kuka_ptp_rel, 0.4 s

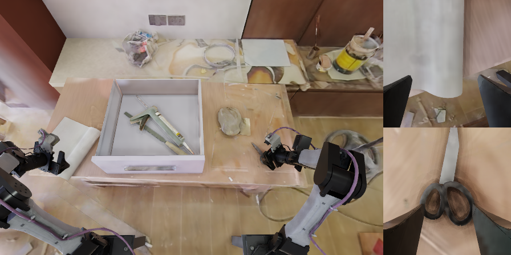R joints -23 129 58 0 -34 -58, 374 -392 25, 46 41 -79, 66 -75 -1, 61. L joints 48 127 81 -31 34 67, 335 583 102, 53 -24 -81, -39 -92 1, 86. Camera 63 0 977, 45 -1 -89, 0 -100 1

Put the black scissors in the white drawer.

R: PTP_REL {A1 -0.63, A2 -2.87, A3 -0.61, A4 -0.82, A5 -1.71, A6 -0.40}
R: GRIP(57.5)
L: GRIP(86.6)
